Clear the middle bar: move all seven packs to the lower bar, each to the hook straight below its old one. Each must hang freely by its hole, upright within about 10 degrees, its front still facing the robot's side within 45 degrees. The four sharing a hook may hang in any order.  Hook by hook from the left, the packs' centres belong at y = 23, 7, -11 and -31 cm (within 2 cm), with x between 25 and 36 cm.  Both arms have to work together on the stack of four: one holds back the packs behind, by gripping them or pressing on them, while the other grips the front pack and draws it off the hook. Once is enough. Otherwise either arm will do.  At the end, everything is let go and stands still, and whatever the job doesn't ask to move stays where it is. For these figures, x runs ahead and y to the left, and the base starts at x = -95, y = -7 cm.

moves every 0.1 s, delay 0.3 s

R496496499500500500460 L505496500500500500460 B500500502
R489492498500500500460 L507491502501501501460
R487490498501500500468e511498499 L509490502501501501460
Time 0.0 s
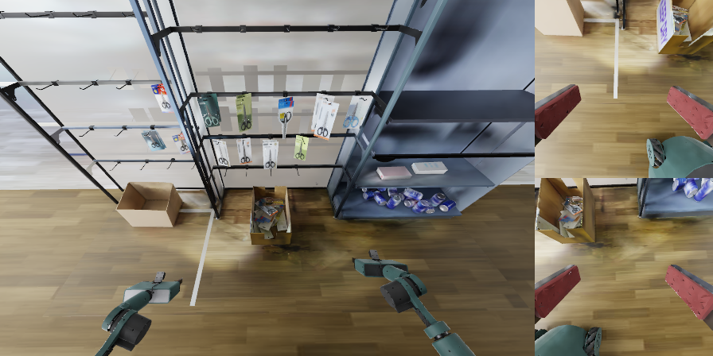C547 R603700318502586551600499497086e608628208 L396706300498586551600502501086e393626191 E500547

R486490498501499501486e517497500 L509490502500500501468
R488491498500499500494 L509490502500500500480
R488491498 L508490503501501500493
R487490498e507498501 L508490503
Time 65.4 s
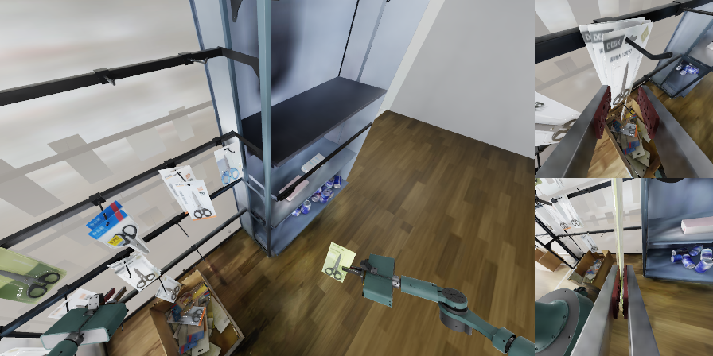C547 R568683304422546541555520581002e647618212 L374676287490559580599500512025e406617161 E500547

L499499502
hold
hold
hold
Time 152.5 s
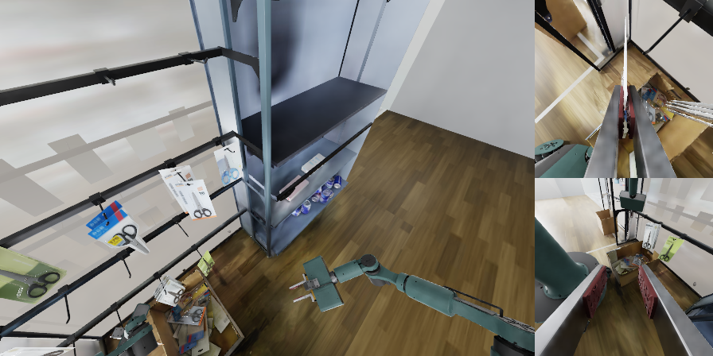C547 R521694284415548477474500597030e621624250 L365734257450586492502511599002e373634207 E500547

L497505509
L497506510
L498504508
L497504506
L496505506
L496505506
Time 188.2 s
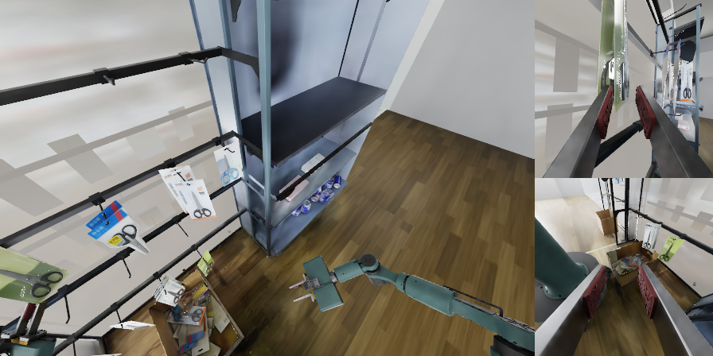C547 R521694284415548477474500597030e621623250 L346646272509456589599497488021e373621174 E500547

L500500503506501499500
L500499503506501499500
L499499503506502498500
L499500502506502499500
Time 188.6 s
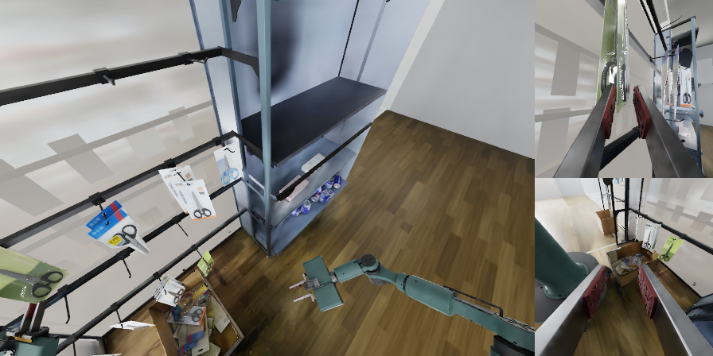C547 R521694284415548477474500597030e621623250 L346646273509449586599496487016e372624181 E500547

L500500503506502499500
L500500504506502499500
L500499503506502499500
L500499503506502499500
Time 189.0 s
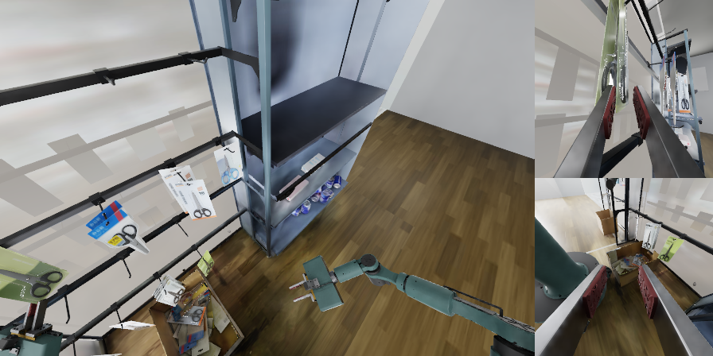C547 R521694284415548477474500597030e621623250 L346646273510442581599495484016e371627189 E500547

L500500503506502499500
L500499503503501499500
L500498502
hold
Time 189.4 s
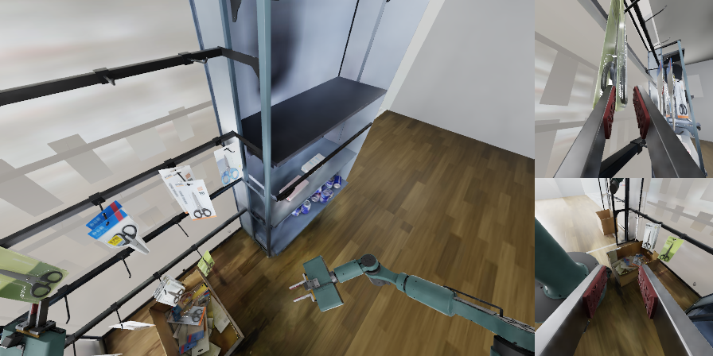C547 R521694284415548477474500597030e621623250 L346646274511436576598495481016e370630198 E500547

hold
hold
L499500499500500500484
L499500498500501500484
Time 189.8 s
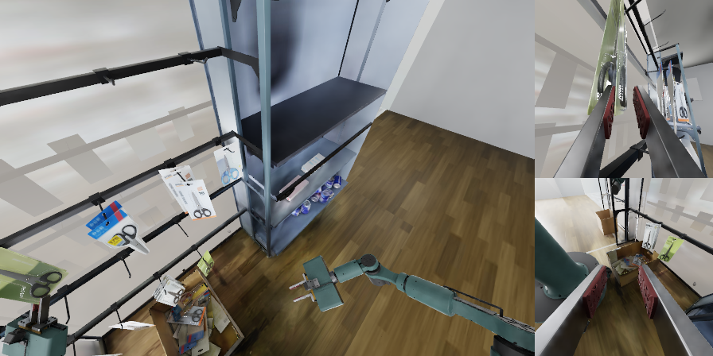C547 R521694284415548477474500597030e621623250 L346645276512433574598495480016e369630203 E500547

L500500498500501500493
L500500498500500500493
L499500499500500500493
hold
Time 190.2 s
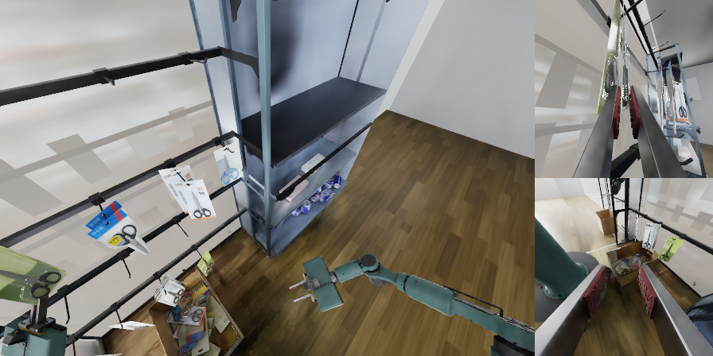C547 R521694284415548477474500597030e621623250 L346646275512433574598495480007e369630203 E500547

hold
hold
hold
hold
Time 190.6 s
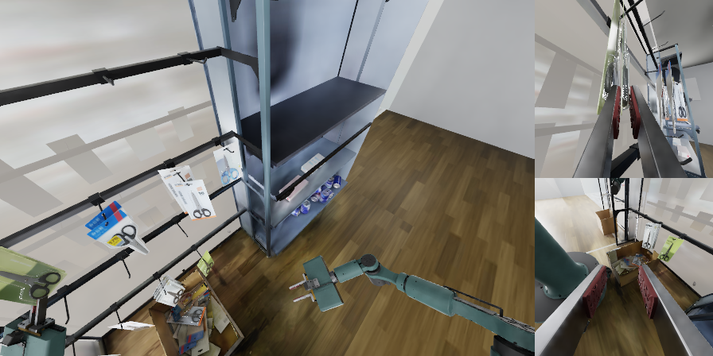C547 R521694284415548477474500597030e621623250 L346646275512433574598495479007e369630203 E500547

hold
L503500497
L505499495500501500493
L503499496
L503499496500501501493
L504499495500502501493
L504500495
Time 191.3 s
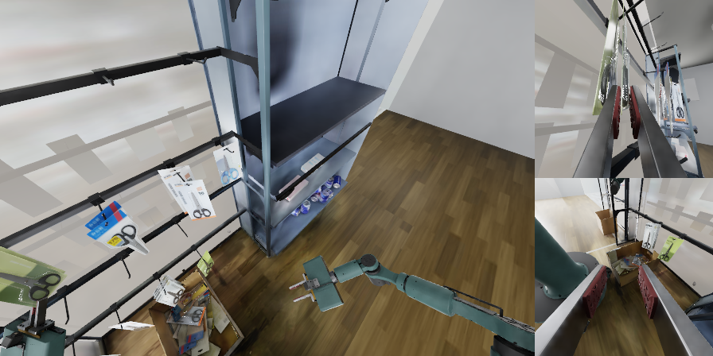C547 R521694284415548477474500597030e621623250 L346645274513433574598495478007e369630201 E500547

L504500495500502501493
L503499495
L502499496500502501493
L503500497
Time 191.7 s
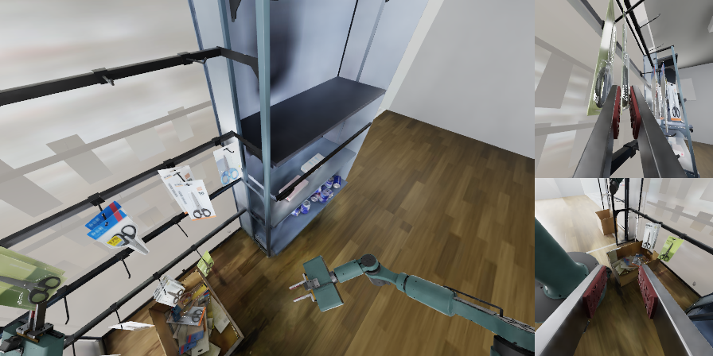C547 R521694284415548477474500597030e621623250 L348645272514434573597495477007e369630200 E500547

L502500498
L502499498501501500493
L502499497
L502500497500501501493
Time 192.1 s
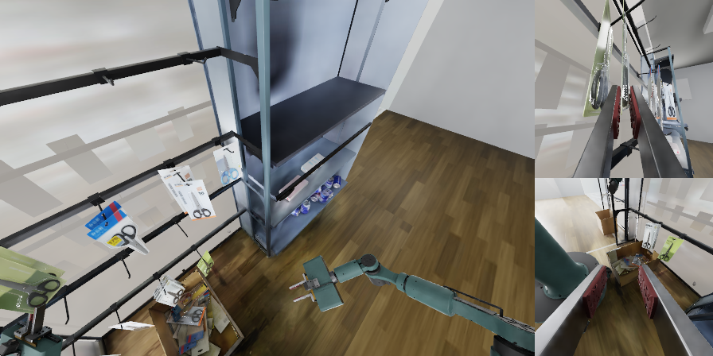C547 R521694284415548477474500597030e621623250 L349645270517434573596496474007e369629199 E500547

L502500498
L501500498500501501493
L501500498
L502499498500501500493
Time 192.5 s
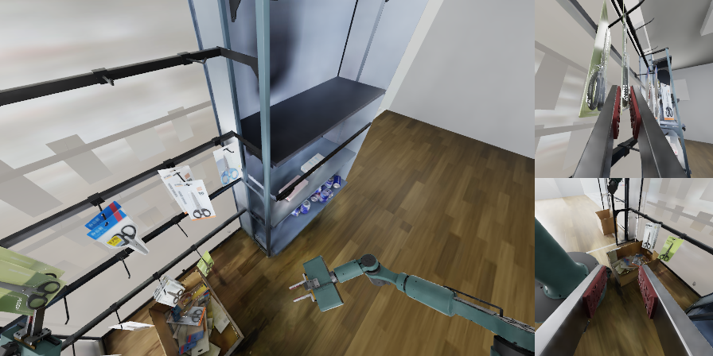C547 R521694284415548477474500597030e621623250 L350645269518433572596497473007e368629199 E500547

L501500499
L501500499500501501493
L502500498
L502500498
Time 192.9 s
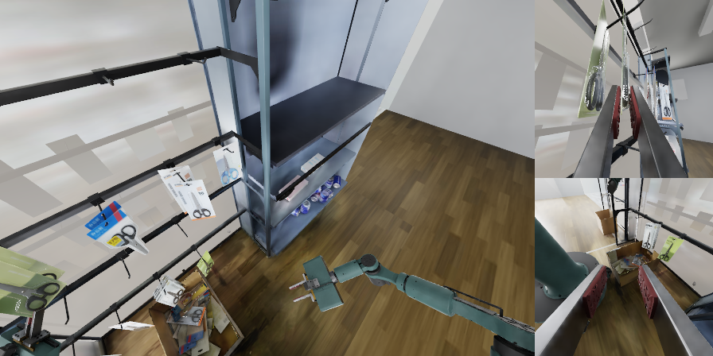C547 R521694284415548477474500597030e621623250 L350645268519433572596497471007e368629198 E500547

L501500498501501501493
L501500498
L501500498500501501493
hold
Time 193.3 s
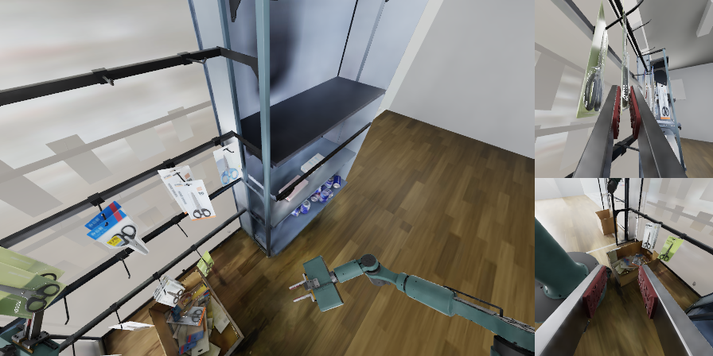C547 R521694284415548477474500597030e621623250 L350644268520433572595497470007e368629198 E500547

hold
hold
hold
hold
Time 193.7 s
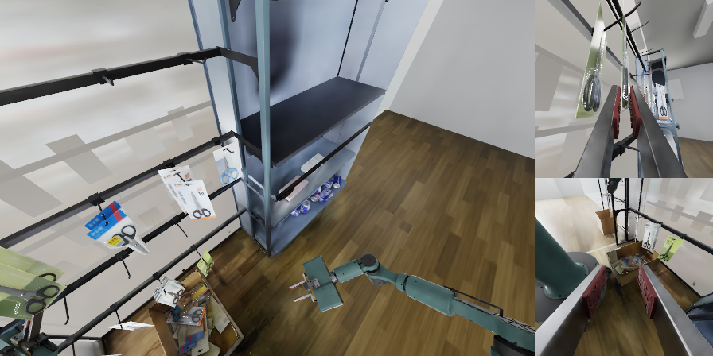C547 R521694284415548477474500597030e621623250 L351644267522433571595498469007e367629199 E500547

L501500500500500500514
L501500500500500500513
L500500500500500500506
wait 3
L500500500497493501500
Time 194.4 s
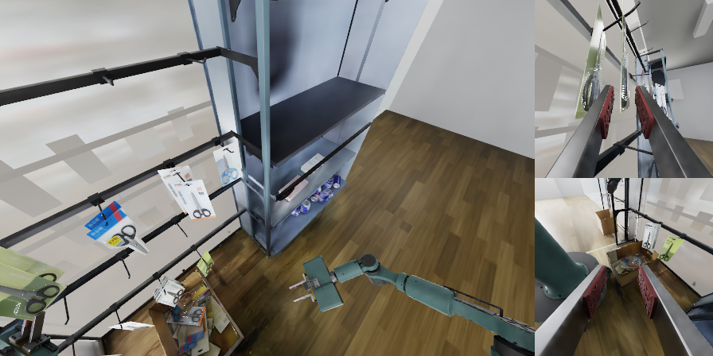C547 R521694284415548477474500597030e621623250 L351644267522433571595498469020e368628197 E500547

L500500499493487502500
L499502495490485502500
L499503495489486502500
L498503493487489501500
L498504492485491501500
L498505491484491501500
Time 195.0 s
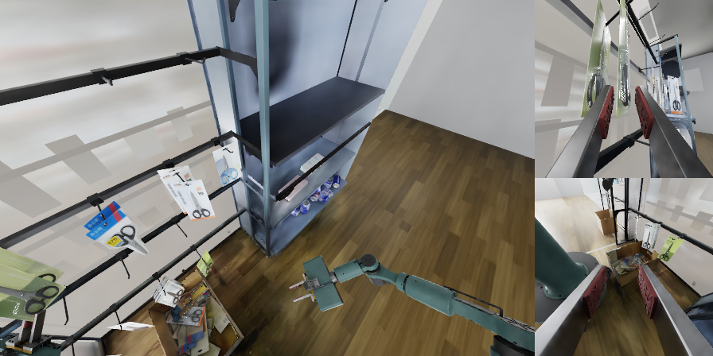C547 R521694284415548477474500597030e621623250 L351644267512440579599499484020e373626184 E500547

L498504491484492500500
L500505489486493500500
L503505486488493500500
L504504488490495500500
